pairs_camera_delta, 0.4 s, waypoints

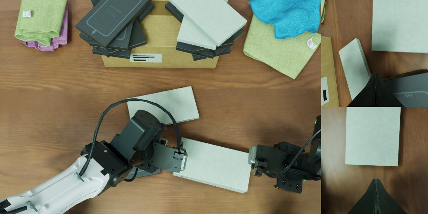R 252 150 818, -39 21 89, 20 -93 31, 0. L 8 87 844, 49 -7 87, -19 97 18, 0. Camera 904, 0 -35 -94

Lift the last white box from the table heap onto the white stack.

R: position x=-64 y=-136 z=+48 rotation rx=+14.3 ry=-5.6 rz=-14.7 | L: position x=-77 y=-61 z=+32 rotation rx=-21.3 ry=-5.8 rz=-14.3
